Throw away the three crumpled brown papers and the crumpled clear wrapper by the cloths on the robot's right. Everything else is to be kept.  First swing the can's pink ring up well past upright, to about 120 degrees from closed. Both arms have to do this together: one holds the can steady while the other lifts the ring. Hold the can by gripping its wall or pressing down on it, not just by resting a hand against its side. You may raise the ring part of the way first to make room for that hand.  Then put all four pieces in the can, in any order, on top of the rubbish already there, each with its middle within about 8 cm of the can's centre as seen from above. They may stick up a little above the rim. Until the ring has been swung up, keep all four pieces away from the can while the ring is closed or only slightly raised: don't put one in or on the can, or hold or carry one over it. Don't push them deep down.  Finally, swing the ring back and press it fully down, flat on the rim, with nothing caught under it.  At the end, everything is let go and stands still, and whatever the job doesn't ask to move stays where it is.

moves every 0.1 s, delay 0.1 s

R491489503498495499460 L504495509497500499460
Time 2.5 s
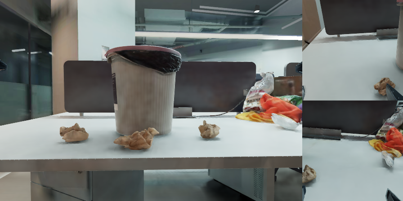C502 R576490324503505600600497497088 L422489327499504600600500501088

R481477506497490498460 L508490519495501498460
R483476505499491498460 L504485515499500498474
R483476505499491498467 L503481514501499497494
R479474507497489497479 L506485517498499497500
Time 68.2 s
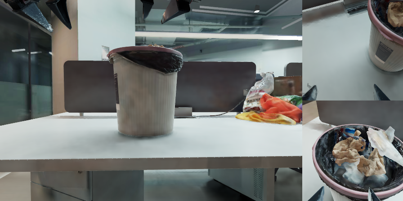C502 R501454357464533587592499538048 L439457362523560576596500471060

hold
hold
hold
hold
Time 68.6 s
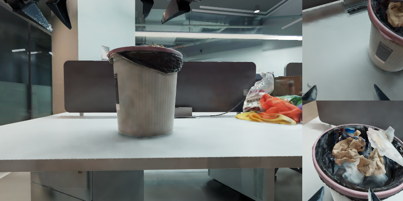C502 R501454357464533587592499538048 L439457362523560576596500471060

hold
hold
hold
hold
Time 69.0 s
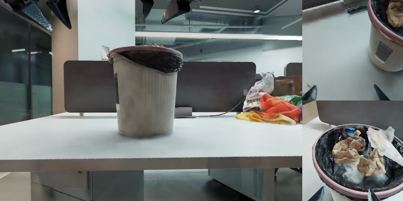C502 R501454357464533587592499538048 L439457362523560576596500471060

done
